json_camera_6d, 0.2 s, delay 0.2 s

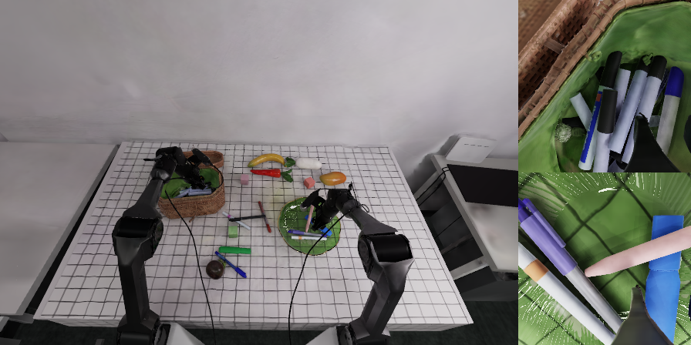R 237 200 953, -8 55 83, 68 -58 46, 37. L -235 43 945, 18 43 88, 72 55 -42, 31. Camera 894, 3 -63 -78
{"right": {"position": [0.237, 0.200, 0.953], "rotation": [-0.732, -0.597, 0.327, 0.676, -0.580, 0.455], "gripper": 0.037}, "left": {"position": [-0.235, 0.043, 0.945], "rotation": [0.668, -0.715, 0.207, 0.721, 0.552, -0.418], "gripper": 0.031}}

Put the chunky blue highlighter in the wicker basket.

{"right": {"position": [0.235, 0.205, 0.963], "rotation": [-0.735, -0.598, 0.320, 0.673, -0.587, 0.449], "gripper": 0.037}, "left": {"position": [-0.225, 0.031, 0.922], "rotation": [0.662, -0.729, 0.174, 0.724, 0.561, -0.400], "gripper": 0.031}}
